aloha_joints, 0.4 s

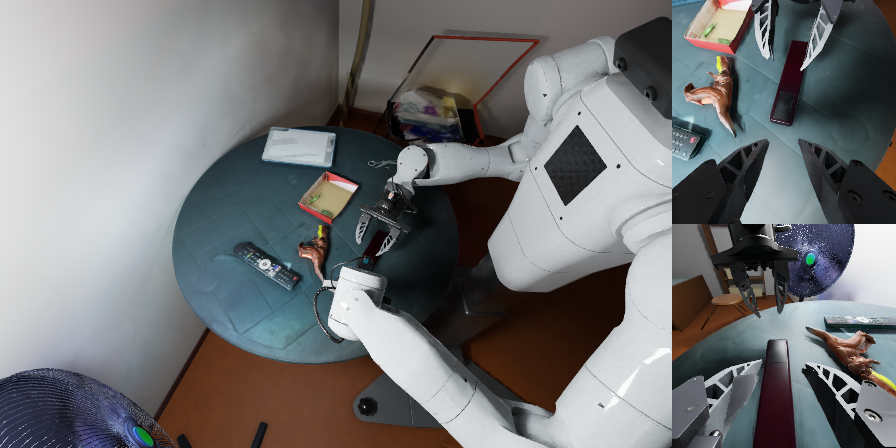R joints -113 -73 92 -115 -8 16 56, 327 -70 61, 43 75 -49, 87 -50 0, 56. L joints 58 -52 -46 -101 18 26 -82, 364 63 72, -4 -44 -90, -97 23 -6, 37. Camera 398 336 753, 3 -57 -82, -100 -5 0
[1.021, -0.908, -0.803, -1.761, 0.309, 0.459, -1.427, 0.47, -1.979, -1.269, 1.597, -2.013, -0.131, 0.279, 0.985, 0.72]

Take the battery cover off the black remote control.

[0.784, -1.042, -0.535, -1.572, 0.286, 0.358, -1.473, 0.46, -1.950, -1.267, 1.556, -1.978, -0.146, 0.258, 0.994, 0.72]
